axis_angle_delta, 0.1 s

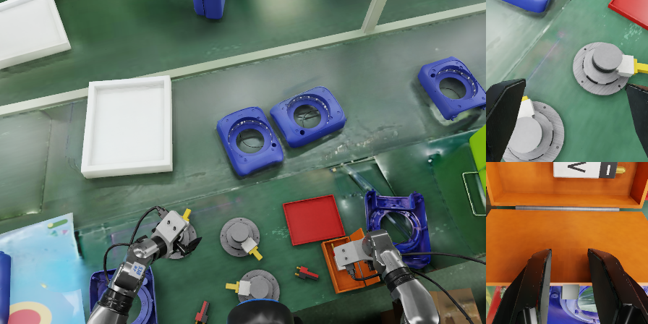R 236 -306 108, 0 -9 -100, 99 16 -1, 24. L 308 157 214, 51 -57 -64, -74 -67 1, 68. Camera 47 34 1167, 42 -2 -91, -6 -100 0

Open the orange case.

right position: 0.1 -0.5 0.1; rotation: -0.61 -0.51 0.61 0.2; gripper: 2.4
left position: 0.0 0.0 0.0; rotation: -0.70 0.13 -0.70 0.1; gripper: 6.8
